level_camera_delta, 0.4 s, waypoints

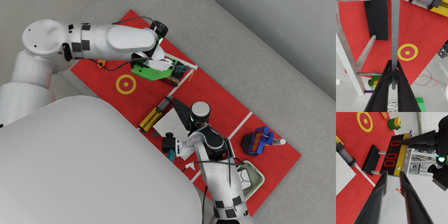R 18 623 114, -55 42 73, -5 -88 47, 18. L -48 650 218, -1 100 0, -43 0 -90, 5. Camera 795, 0 99 15, 100 0 0

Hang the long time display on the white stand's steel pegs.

R500500500500500500501 L501500502500500500495
